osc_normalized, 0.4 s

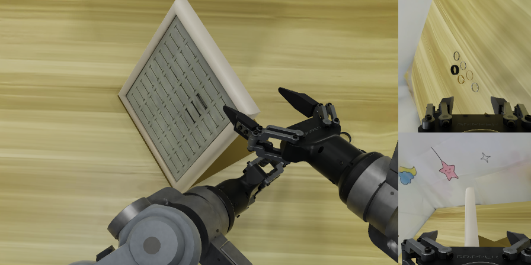R 395 -9 219, 64 68 -36, 48 -71 -51, 100. L 349 -65 61, 54 -55 -64, -45 46 -77, 56. Camera 97 40 1000, 30 2 -95, 6 -100 0

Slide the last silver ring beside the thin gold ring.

[-0.087, -0.096, 0.052, -0.004, 0.002, -0.009, -1.00, -0.054, 0.054, 0.084, 0.010, 0.000, 0.002, -1.00]
